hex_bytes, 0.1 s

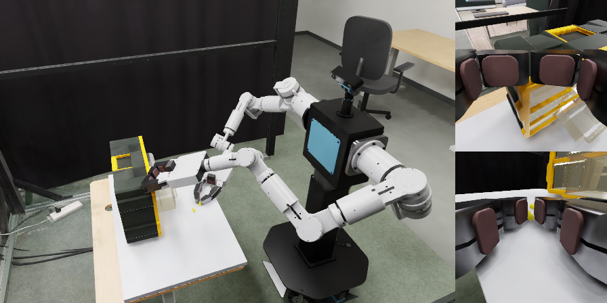R -139 1156 1248, -36 8 -93, -93 3 36, 22. L -344 851 1047, -91 37 18, 20 2 98, 0. Base. Camera 1174, 0 56 83, 100 0 0

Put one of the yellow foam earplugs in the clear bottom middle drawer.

8027F9808800800800DBE800800800800800800FFF800800800
